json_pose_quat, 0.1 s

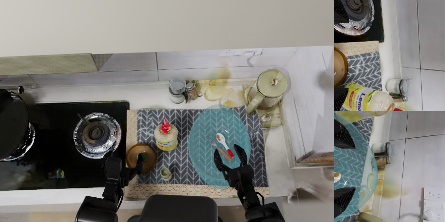R 371 -211 185, 91 22 -35, 23 -97 1, 70. L 371 188 179, 82 -14 -55, -16 -99 1, 105. Camera 52 13 1381, 38 1 -92, -3 -100 -2
{"right": {"position": [0.371, -0.211, 0.185], "rotation": [0.062, -0.815, -0.101, -0.567], "gripper": 0.070}, "left": {"position": [0.371, 0.188, 0.179], "rotation": [0.043, 0.878, -0.067, 0.473], "gripper": 0.105}}

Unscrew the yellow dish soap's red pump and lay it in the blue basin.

{"right": {"position": [0.369, -0.197, 0.194], "rotation": [0.077, -0.826, -0.138, -0.541], "gripper": 0.064}, "left": {"position": [0.371, 0.149, 0.176], "rotation": [0.053, 0.866, -0.078, 0.491]}}
